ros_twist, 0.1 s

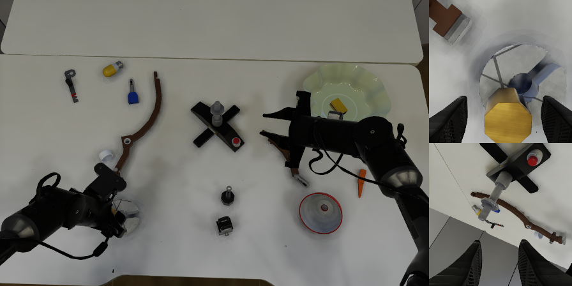R 430 -101 186, 37 69 -63, -89 7 -45, 27. L 247 228 50, 14 -9 -99, -52 -85 0, 58. Camera 106 -16 863, 38 3 -93, 9 -100 0

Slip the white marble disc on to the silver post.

right_twist: {linear: {x: 0.000, y: 0.000, z: 0.000}, angular: {x: 0.00, y: 0.00, z: 0.00}}
right_gripper: {position: 0.028}
left_twist: {linear: {x: 0.000, y: 0.000, z: 0.000}, angular: {x: 0.00, y: -0.01, z: -0.02}}
left_gripper: {position: 0.054}
